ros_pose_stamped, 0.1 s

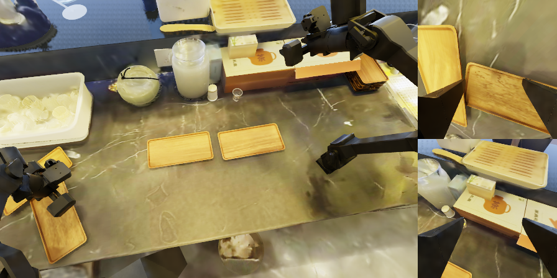R 349 -395 283, 75 -1 -66, 1 -100 3, 86. L 386 474 54, 16 10 -98, -93 -32 -18, 85. Camera 23 105 732, 37 -21 -91, -51 -86 0
right_pose: {position: {x: 0.3488, y: -0.3954, z: 0.2828}, orientation: {x: 0.910, y: 0.011, z: 0.414, w: 0.009}}
right_gripper: {position: 0.0857}
left_pose: {position: {x: 0.3857, y: 0.4738, z: 0.0545}, orientation: {x: -0.812, y: 0.576, z: -0.038, w: 0.087}}
left_gripper: {position: 0.0851}

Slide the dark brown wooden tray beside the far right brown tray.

right_pose: {position: {x: 0.3488, y: -0.3953, z: 0.2828}, orientation: {x: 0.910, y: 0.012, z: 0.415, w: 0.008}}
left_pose: {position: {x: 0.3626, y: 0.5187, z: 0.0576}, orientation: {x: -0.789, y: 0.610, z: -0.013, w: 0.066}}
left_gripper: {position: 0.0860}
